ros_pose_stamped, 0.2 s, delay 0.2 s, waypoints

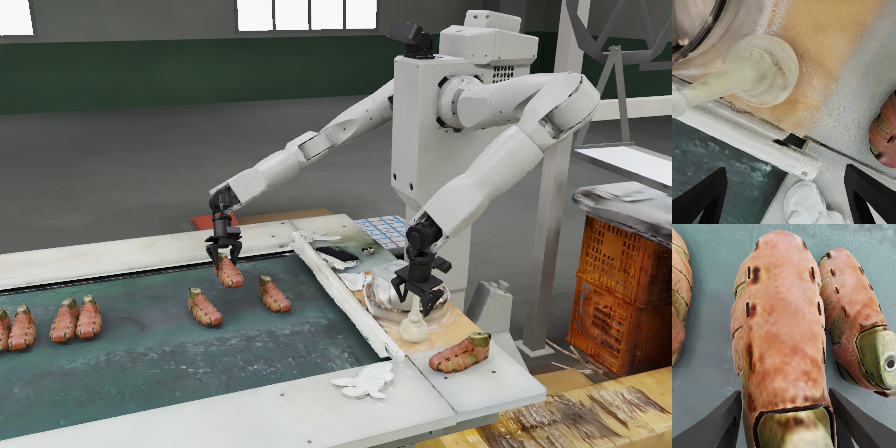R 719 -33 69, 7 55 -83, 98 14 17, 53. L 329 502 128, -1 -19 -98, -40 90 -17, 74. Camera 981 1777 865, -31 -89 -34, -94 33 0
right_pose: {position: {x: 0.7186, y: -0.0326, z: 0.0693}, orientation: {x: -0.610, y: -0.738, z: -0.243, w: 0.155}}
right_gripper: {position: 0.0533}
left_pose: {position: {x: 0.3289, y: 0.5015, z: 0.1277}, orientation: {x: 0.205, y: -0.974, z: 0.091, w: 0.026}}
left_gripper: {position: 0.0738}

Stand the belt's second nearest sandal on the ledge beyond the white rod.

right_pose: {position: {x: 0.6986, y: -0.0938, z: 0.0964}, orientation: {x: -0.659, y: -0.685, z: -0.275, w: 0.146}}
right_gripper: {position: 0.0124}
left_pose: {position: {x: 0.3820, y: 0.4525, z: 0.1178}, orientation: {x: 0.290, y: -0.952, z: 0.102, w: -0.003}}
left_gripper: {position: 0.0746}
